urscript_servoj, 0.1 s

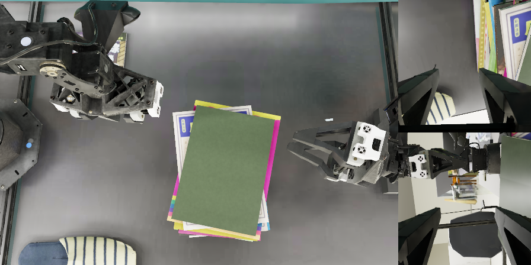R joints 40 -27 61 77 -62 38, -40 -145 266, 33 94 -10, -7 -8 -99, 51. L joints 2 -10 13 -2 78 -82, 5 128 251, -3 -16 -99, -10 -98 16, 36. Camera -169 0 809, 25 2 -97, 2 -100 -2
servoj([0.6980, -0.4741, 1.0680, 1.3453, -1.0861, 0.6623]) # right
rq_move(41) # right
servoj([0.0360, -0.1831, 0.2309, -0.0345, 1.3624, -1.4295]) # left
rq_move(103) # left

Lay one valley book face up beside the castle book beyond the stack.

servoj([0.8172, -0.3451, 1.1733, 1.2979, -1.2165, 0.8301]) # right
rq_move(44) # right
servoj([-0.0061, -0.1024, 0.1520, -0.0247, 1.3605, -1.4491]) # left
rq_move(104) # left
